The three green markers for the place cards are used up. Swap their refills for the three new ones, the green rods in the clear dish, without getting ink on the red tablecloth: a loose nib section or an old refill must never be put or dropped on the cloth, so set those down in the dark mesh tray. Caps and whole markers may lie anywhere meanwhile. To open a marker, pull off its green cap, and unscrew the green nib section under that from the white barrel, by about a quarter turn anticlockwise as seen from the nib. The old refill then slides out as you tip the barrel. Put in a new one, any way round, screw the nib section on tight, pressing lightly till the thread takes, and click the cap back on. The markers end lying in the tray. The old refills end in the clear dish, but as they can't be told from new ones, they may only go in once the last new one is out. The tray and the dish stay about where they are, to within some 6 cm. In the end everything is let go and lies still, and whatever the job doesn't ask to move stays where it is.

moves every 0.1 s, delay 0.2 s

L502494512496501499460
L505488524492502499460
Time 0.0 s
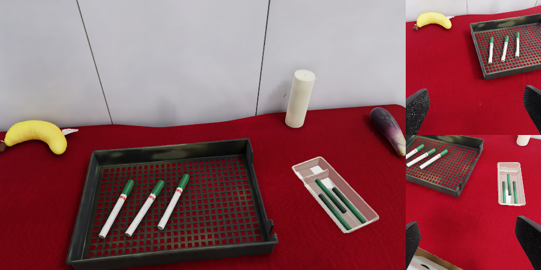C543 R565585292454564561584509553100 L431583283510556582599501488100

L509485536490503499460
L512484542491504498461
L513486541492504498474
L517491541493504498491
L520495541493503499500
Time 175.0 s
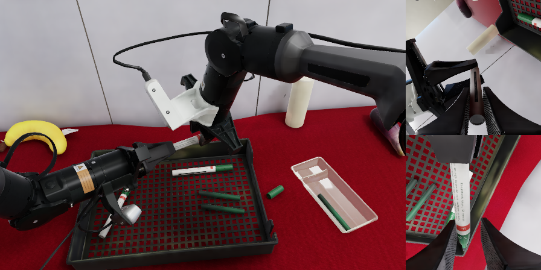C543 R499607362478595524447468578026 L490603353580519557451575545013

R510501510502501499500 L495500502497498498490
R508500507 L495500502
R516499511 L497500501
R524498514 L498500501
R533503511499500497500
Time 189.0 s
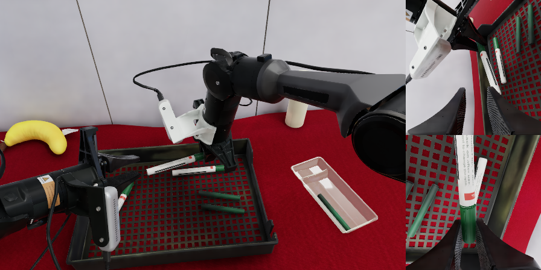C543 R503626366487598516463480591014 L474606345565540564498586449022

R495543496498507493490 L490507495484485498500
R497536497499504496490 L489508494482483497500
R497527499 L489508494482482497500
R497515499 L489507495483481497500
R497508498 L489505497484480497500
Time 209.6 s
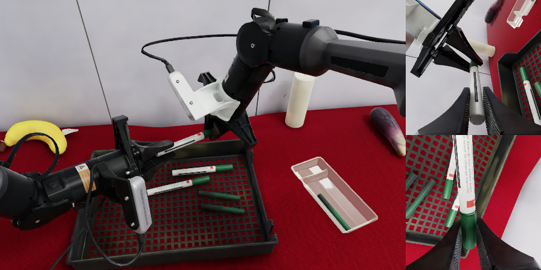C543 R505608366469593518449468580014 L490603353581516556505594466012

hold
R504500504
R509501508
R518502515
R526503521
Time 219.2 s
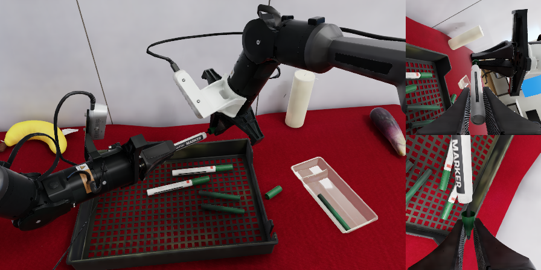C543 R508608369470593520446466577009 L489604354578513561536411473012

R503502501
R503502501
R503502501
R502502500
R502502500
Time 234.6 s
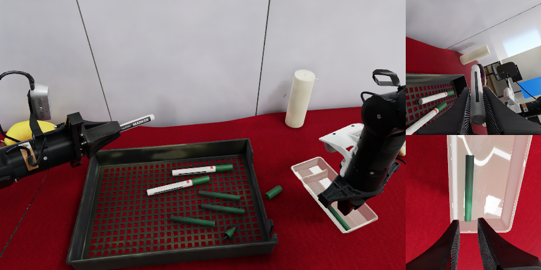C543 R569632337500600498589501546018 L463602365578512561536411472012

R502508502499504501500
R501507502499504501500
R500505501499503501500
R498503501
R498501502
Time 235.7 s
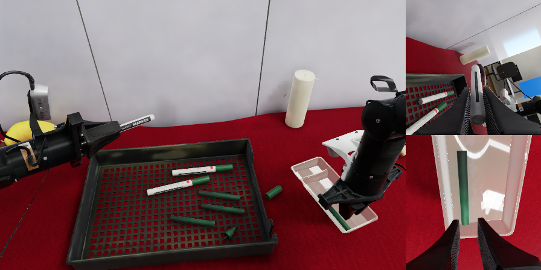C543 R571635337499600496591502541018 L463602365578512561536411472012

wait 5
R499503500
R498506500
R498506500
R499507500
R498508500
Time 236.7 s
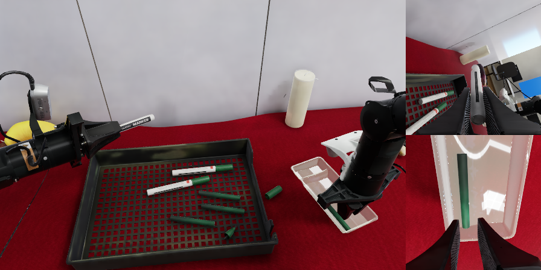C543 R570636337499600496592503540018 L463602365578512561536411472012

R498507499
R499508498
R498508498
R498508497
R499509496
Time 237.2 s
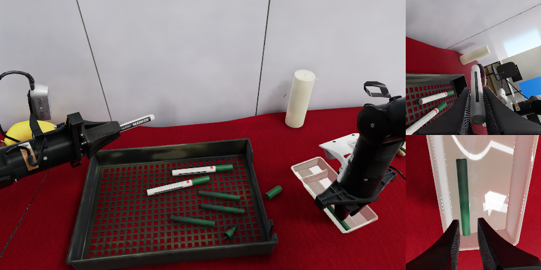C543 R570639338499600497592503539018 L463602365578512561536411472012

R499509496
R500508495
R500508495
R500509495
R500509496
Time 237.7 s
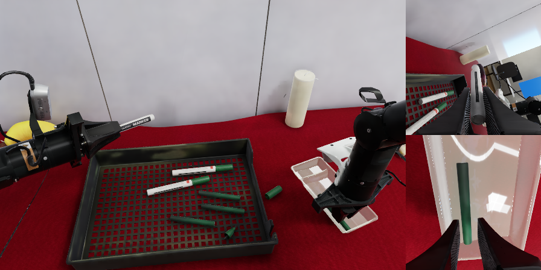C543 R569642339498600497592503539018 L463602365578512561536411472012

R500508496
R501507495
R501507495
R501506495499499500482
R501504495499499500482
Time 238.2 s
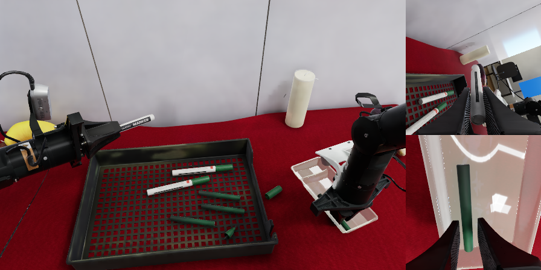C543 R569644339498600497592503539018 L463602365578512561536411472012

R501504494498499499493
R501504494498499499493
R501504494498499499493
R501504494
R501504494
R501504495
R500500500500500500493
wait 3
R500487500 L510501495
R500474500 L521502491
R491467506502492501493 L530502486
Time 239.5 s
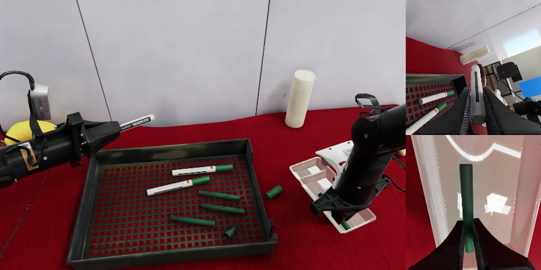C543 R569644339498600498592503539008 L463602365578512561536411472012

R483464514505486503493 L533501485
R475469520507480504493 L532499485
R472473521508478505493 L532498485
R471475521508477505493 L531498485
R471475522509476505493 L531499485
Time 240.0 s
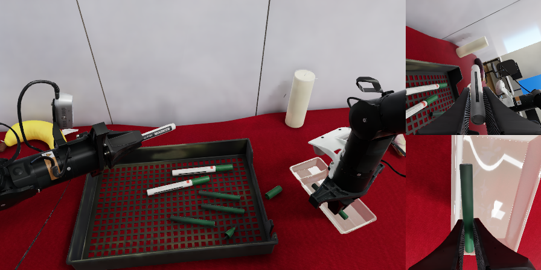C543 R565636341497600499585504552008 L475604360579513560536411473012

R471475522509476505493 L530499486
R471475522509477505493 L528499487
R471475522509477505493 L518498491519502513490
R470476521509477504493 L508497495537505527490
R470478520509477504493 L502497498550507537490
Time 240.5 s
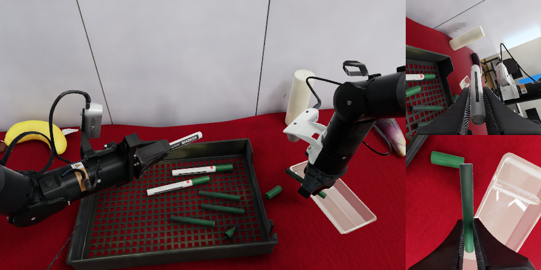C543 R553629350489599506561502579008 L489604354579513560539413468012

R470478520509477504493 L500497498554508540490
R470478520509477504493 L500498498555508540490
R469477520509477504493 L501498498555509540490
R469477520510477504493 L501497498555509541490
R469476519510477504493 L500497498555509540490
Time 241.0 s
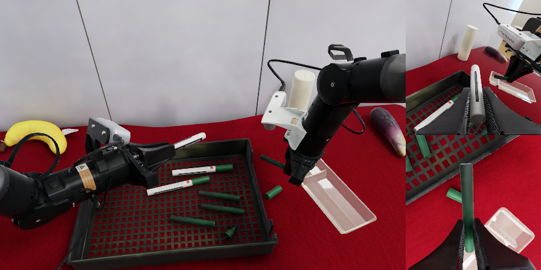C543 R543625356483598511536496593008 L489604354580513559560477423012

R469476519511477503493 L500498498555509541490
R469476519511477503493 L500497498555509540490
R478481513508484503493 L500497498537506527490
R479481511507487503493 L500497499532505523490
R480482509506489502493 L500497499529505521490
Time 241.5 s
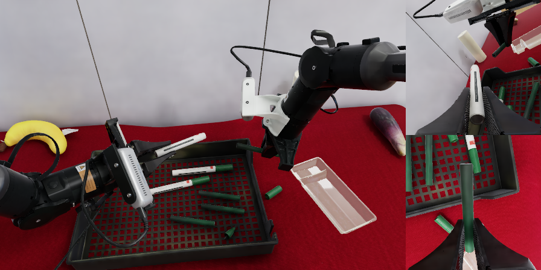C543 R532620364475595516505485599009 L489604354581515557535565433012

R479481509506489502493 L500497499530505522490
R482482507505491502493 L500497499524504517490
R484484504504495502493 L500497499522503516490
R486485502503497502493 L500497499520503514490
R486486501502499502493 L500497499519503513490
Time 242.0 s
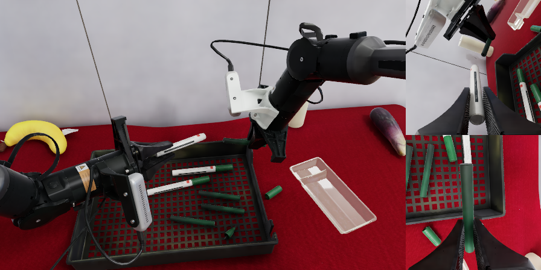C543 R526617367471594517491479597009 L489604354581516556508592462012

R487486501 L500496499517503512490
R488486501 L500496499517502512490
R489486501 L500496499517502511490
R492487501 L500497499513502509490
R495488502 L500496499525504518490
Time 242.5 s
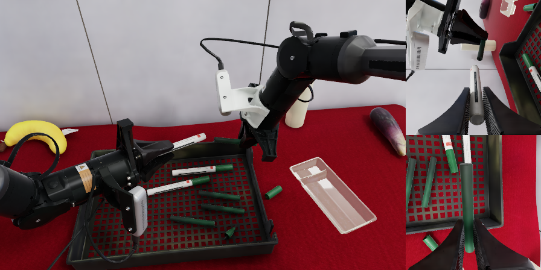C543 R521616366470594517490479597009 L489604354581517556488598487012

R497489503 L500496499539506528490
R498489503 L500497499533505524490
R498489503 L500497499519503513490
R498490503 L500496499505501503490
R499492502 L500496499
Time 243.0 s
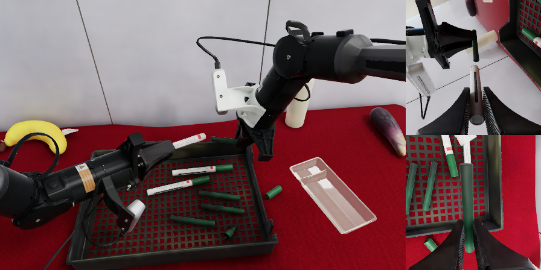C543 R520615366470594517490479597009 L489604354580518557462589524012

R499494501 L500496499
R500496500 L500497499
R500497500 L500497499
R500498500
hold
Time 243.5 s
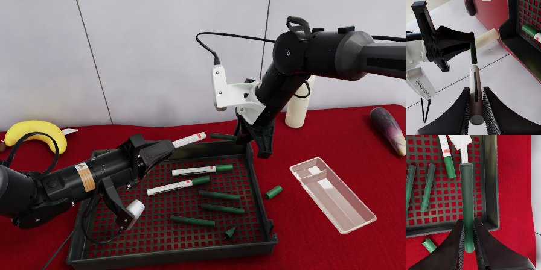C543 R520613367470593518490478597009 L489603354580518557461588527012

hold
hold
hold
R495498501500499501493
R490496501500499502493
R491497501
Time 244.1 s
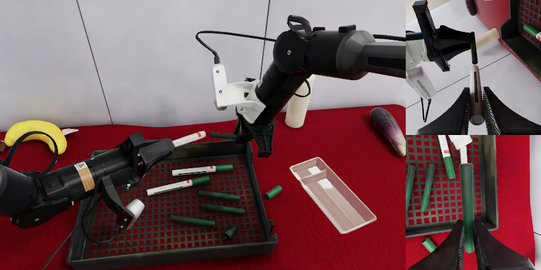C543 R519612367469593519490477597009 L489603354580518557461588527012

R494501500
R496503498
R495504497
R493504496
R492503494
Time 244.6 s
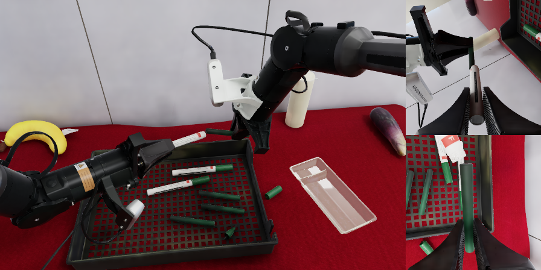C543 R517611367468593520489476596009 L489603354580518557461588527012

R492503495
R493503495
R496504495
R498505493
R497505493
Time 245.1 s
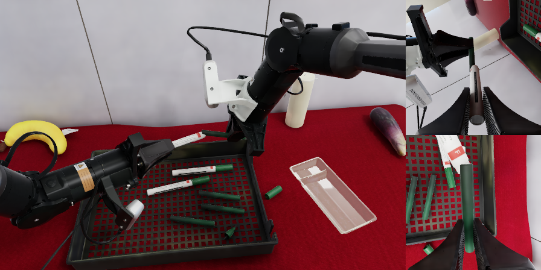C543 R515610366468593519490476597009 L489603354580518557461588527012

R496504494
R495502495
R493501495
R493501495
R494501495
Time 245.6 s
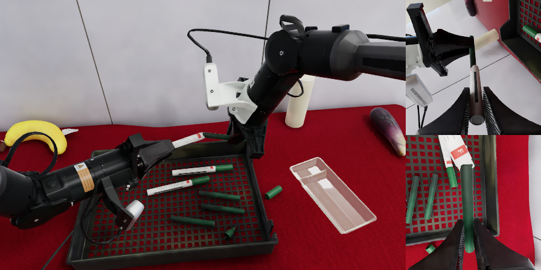C543 R516611365469593519491477597009 L489603354580518557461588527012

R494501495
R494501496
R495501496
R495501496
R495501496
R496501497
R497501497
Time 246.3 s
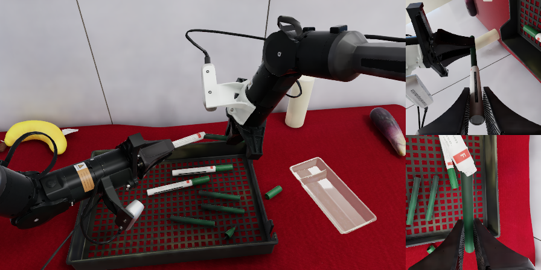C543 R515611365469593519491477597009 L489603354580518557461588527012

R498501498
R498501498
R498501498
R498501498
R498501498
R499501498
R499500498
R499500498
R499499501502493498493
R499499504504487497493
R498497508506482495493
R497496510507479494493
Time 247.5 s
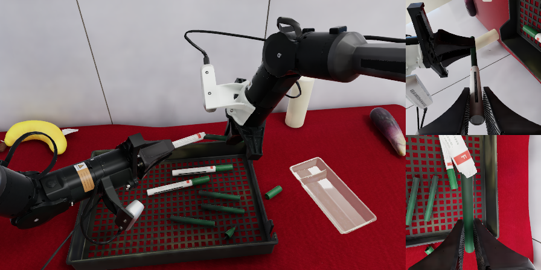C543 R515611366468593520485474595009 L489603354580518557461588527012

R496496510507479494493
R495496510507478494493
R493496508506481494493
R492495507506483495493
R495497505504491496493
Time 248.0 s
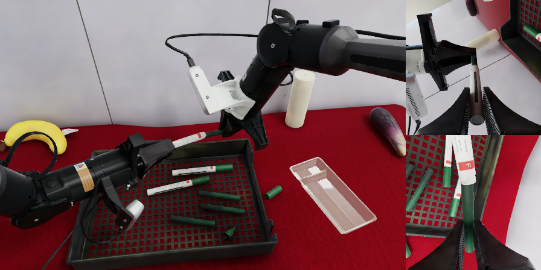C543 R510609369468593519455467583009 L489603354580518557461588527012

R499500505502497497493
R501500504
R501500503
R499500501
R497500500
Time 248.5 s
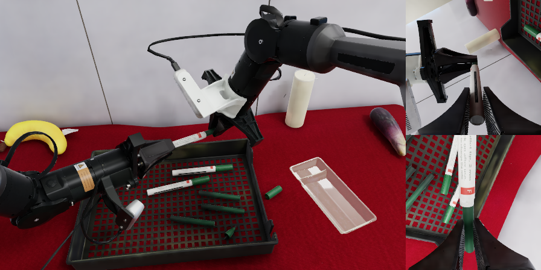C543 R507608368468593519447466578008 L489603354580518557461588527012

R495500499
R494499498
R497500500
R502501503
R507501506501502498493
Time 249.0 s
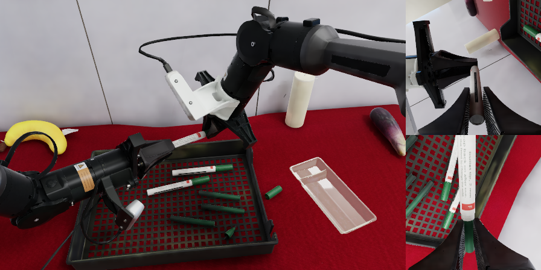C543 R503607366467593519446466577009 L489603354580518557461588527012

R508501507501502498493
R508501507501502498493
R508502507500502498493
R508501507500502498493
R507501507
R507501506
R506502505
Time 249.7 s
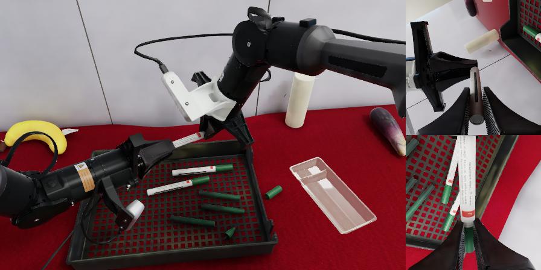C543 R503607365468593518446466577009 L489603354580518557461588527012

R505502504
R503501503
R502501502
hold
hold
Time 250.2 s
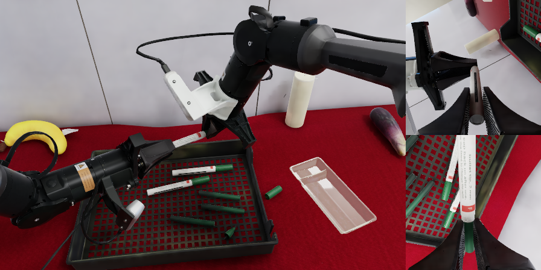C543 R504607366469593519446467577009 L489603354580518557461588527012

hold
R499500500500500500517
R499500500500500500517
R500500500500500500511
hold
hold
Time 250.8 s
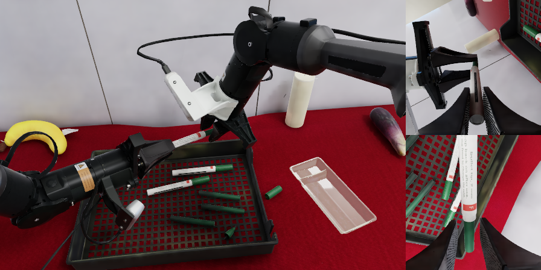C543 R504608366469593518446467578023 L489603354580518557461588527012

hold
R508491497
R517483494
R521491483500499499500
R521503472499498498500
R518513468499497497500
R510520468498495495500
R505524469497493492500
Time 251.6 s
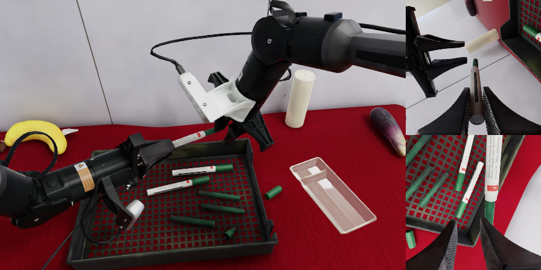C543 R513607359472595516446471579024 L489603354580518557461588527012

R501526468496491491500
R502528468496490490500
R503530467495490489500
R503532467495490488500
R503535471495490488500
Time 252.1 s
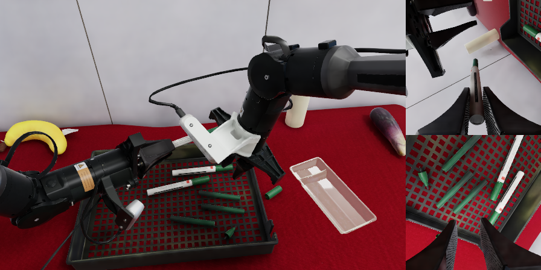C543 R515616348481598509436481574024 L489603354580518557461588527012

R504535475495491489500
R504531480495493490500
R503525483496494492500
R502518487497496494500
R501516490498497495500
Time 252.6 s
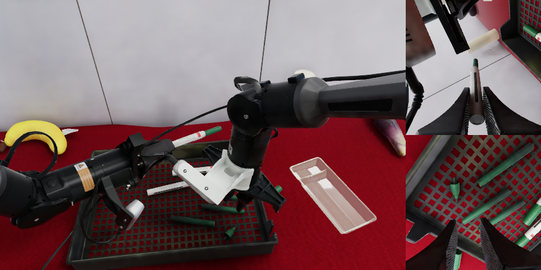C543 R516629338496600501425496566024 L489603354580518557461588527012

R501515493498497496500
R501515494498498496500
R501513495498498497500
R500512496498498497500
R499511497499497497500
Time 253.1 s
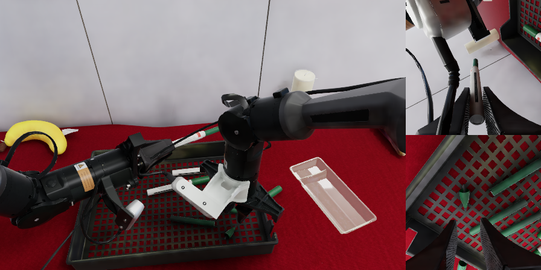C543 R516634337500600499424501565024 L489603354580518557461588527012

R499510497499497497500
R499507497499498498500
R499504497
R499502497
R499502497
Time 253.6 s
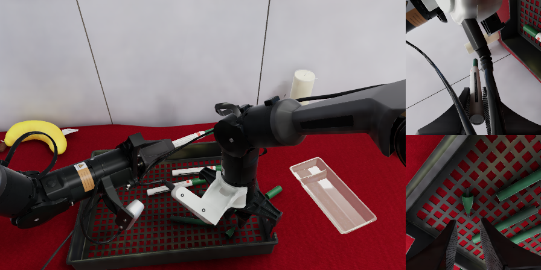C543 R517637336503600497423504563024 L489603354580518557461588527012

R499502497
R499501497
R499501498
hold
hold
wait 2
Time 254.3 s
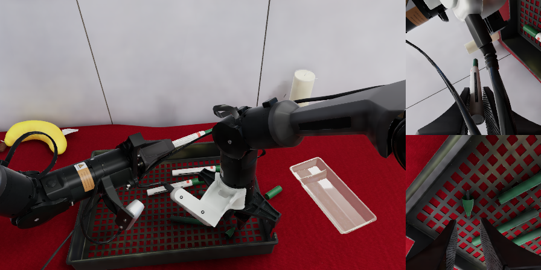C543 R516638336504600497422505563024 L489603354580518557461588527012

R499502499
R498505497
R497508497
R497510498
R498511499
R498511499
R499510499
R500510499
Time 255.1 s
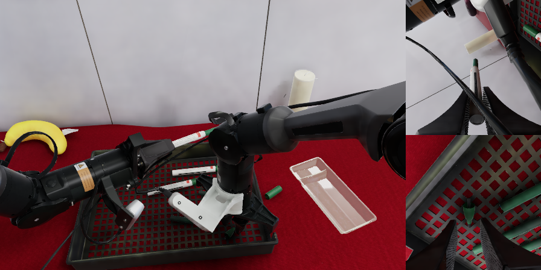C543 R515641335505600496422506562024 L489603354580518557461588527012

R501511499
R501510499
R501508499
R501505499
R501503499501501500477
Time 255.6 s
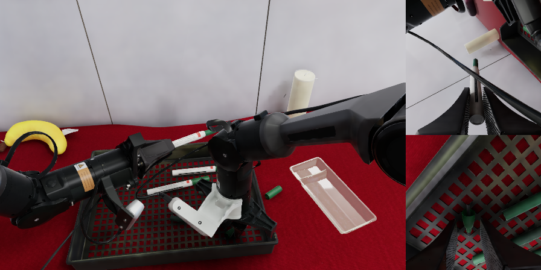C543 R515644334505600496422506562024 L489603354580518557461588527012

R501502499501501500477
R501502499500501500491
R501502499500501501492
R501502499500500501492
R501502499500500500492
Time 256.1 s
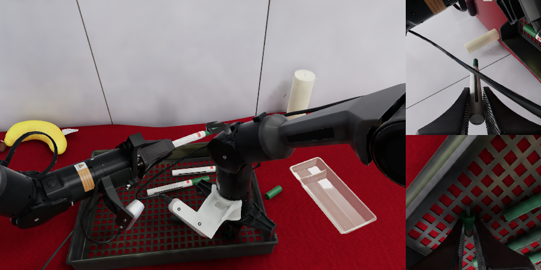C543 R515644334505600497422506563009 L489603354580518557461588527012

R501502500
R501502500
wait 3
R501488500 L500501500483497487490
R501475500 L500500500465494474490
R501463505502502503492 L500500500456492467490
R499451510505503507492 L500501500455492466490
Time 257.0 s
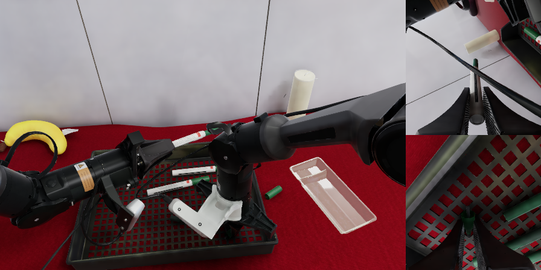C543 R516643334505600497422506563009 L489603354580517557471595512012

R497452514506503508492 L500501500462494472490
R500459522506505509492 L501501499464494473490
R502464530506506509492 L501502499464494473490
R502466535506507509492 L501502499464495473490
R501467539507508509492 L501502498463495473490
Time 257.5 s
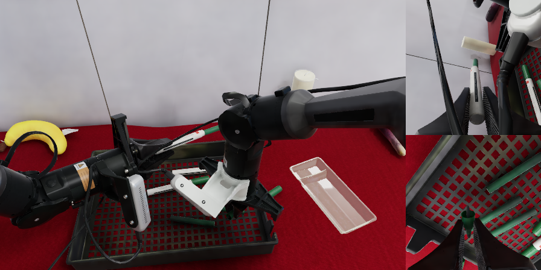C543 R516631338498600502425497566009 L489602354581515557509592462012

R502468540507508509492 L501502498462495472490
R502469539507507509492 L501502498464495473490
R502470541507507509492 L501502498464495473490
R502471542508506508492 L501502498463495473490
R503473540507506508492 L501503498463495473490
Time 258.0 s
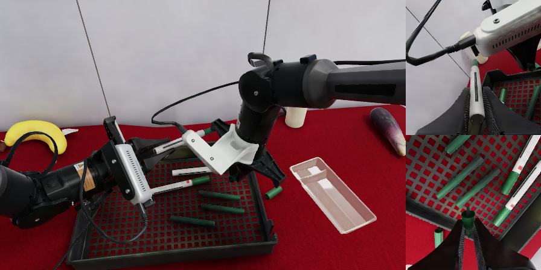C543 R518621355488599512434483574009 L489602355581513558546547425012

R503477536506505507492 L501503498465495475490
R502479531505504506492 L501503498469496478490
R501481526505504505492 L501503497473496481490
R500483521504503504492 L501503497478497484490
R500484517504502504492 L502503497482498487490
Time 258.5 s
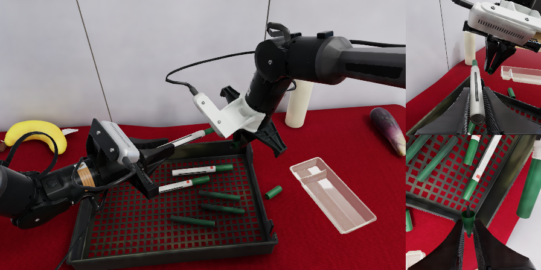C543 R520616369482596520442473577009 L489603355580512559560496420012

R499486512503501503492 L502502498488499492490
R495487508502501503492 L502501498487498491490
R492486506502501502492 L502502498484498489490
R491486504 L501502498482498487490
R491486503 L501502499481497487490
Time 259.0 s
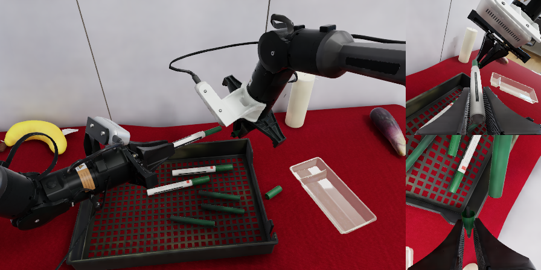C543 R520614374480595524444469577009 L489603354580512559560468427012

R489486502502501502492 L501502499481497487490
R489487502 L501502498483498488490
R492488502 L501502498472496479490
R495489502 L501502498460494470490
R497490501 L501502498450492463490
